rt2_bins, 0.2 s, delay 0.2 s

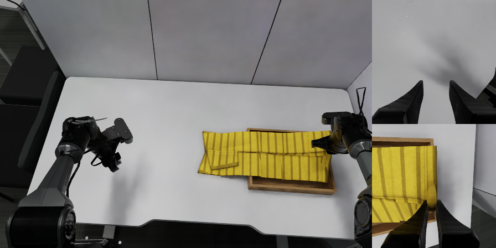R 350 -398 144, 15 -27 -95, -5 -96 27, 11. L 274 294 148, 9 -14 -99, -82 -57 1, 38. Camera -50 50 960, 49 3 -87, 7 -100 0

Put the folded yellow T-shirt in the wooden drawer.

0 128 129 113 130 132 129 255 128 128 128 128 128 128 156
